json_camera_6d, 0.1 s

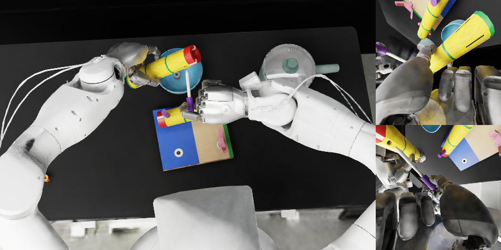R 7 -48 1065, -60 -20 77, 77 11 63, 12, tips -50 -82 194, -48 -103 194, -30 -76 98, -10 -80 92, 9 -86 81. L -87 -146 1151, 44 25 86, -8 -95 31, 45, tips -49 69 195, -50 126 196, -25 80 96, -5 82 91, 13 87 82. Camera 1283, 0 -26 -96
{"right": {"position": [0.007, -0.048, 1.065], "rotation": [0.213, -0.973, -0.091, 0.770, 0.109, 0.629], "gripper": 0.012, "thumb": [-0.050, -0.082, 0.194], "index": [-0.048, -0.103, 0.194], "middle": [-0.030, -0.076, 0.098], "ring": [-0.010, -0.080, 0.092], "little": [0.009, -0.086, 0.081]}, "left": {"position": [-0.087, -0.146, 1.151], "rotation": [-0.893, 0.212, 0.398, -0.085, -0.946, 0.314], "gripper": 0.045, "thumb": [-0.049, 0.069, 0.195], "index": [-0.050, 0.126, 0.196], "middle": [-0.025, 0.080, 0.096], "ring": [-0.005, 0.082, 0.091], "little": [0.013, 0.087, 0.082]}}

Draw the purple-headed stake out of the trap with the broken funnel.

{"right": {"position": [0.018, -0.054, 1.082], "rotation": [0.305, -0.951, -0.050, 0.778, 0.218, 0.590], "gripper": 0.005, "thumb": [-0.050, -0.082, 0.194], "index": [-0.048, -0.103, 0.194], "middle": [-0.030, -0.076, 0.098], "ring": [-0.010, -0.080, 0.092], "little": [0.009, -0.086, 0.081]}, "left": {"position": [-0.087, -0.146, 1.151], "rotation": [-0.892, 0.213, 0.399, -0.085, -0.945, 0.315], "gripper": 0.037, "thumb": [-0.049, 0.069, 0.195], "index": [-0.050, 0.126, 0.196], "middle": [-0.025, 0.080, 0.097], "ring": [-0.005, 0.082, 0.091], "little": [0.013, 0.087, 0.082]}}
